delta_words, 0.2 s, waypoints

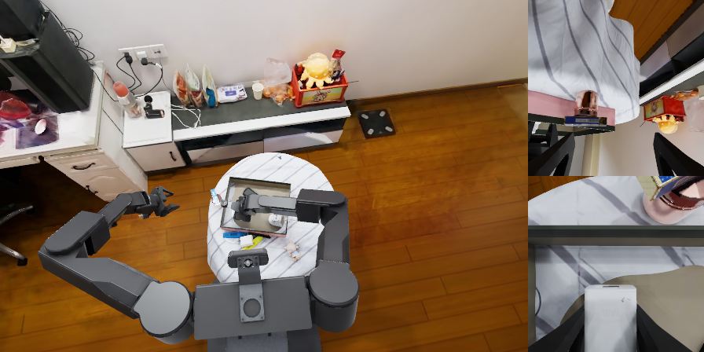R -132 1201 390, -44 90 6, 12 -1 99, 36. L -398 1123 423, 55 77 33, -52 0 85, 64. Camera 1238, -1 90 43, 100 1 0

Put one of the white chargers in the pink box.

R right 3 down 7 near 2 tipright 1 close 36 L right 0 tipaway 0 open 1
